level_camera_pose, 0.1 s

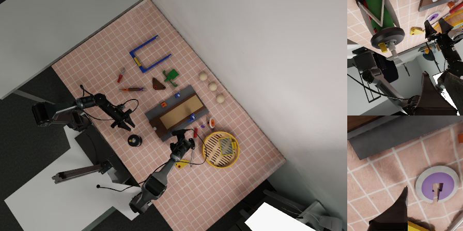R 51 1368 17, -1 100 -1, 97 2 23, 86. L -226 1191 111, 66 46 -59, 75 -39 54, 25. Camera 1400, 0 99 14, 100 0 0
R513842254499600499597502523086 L443798278566546441575461554025

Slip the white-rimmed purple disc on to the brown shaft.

R513845254500600500597500524086 L443798278566546441575461554026
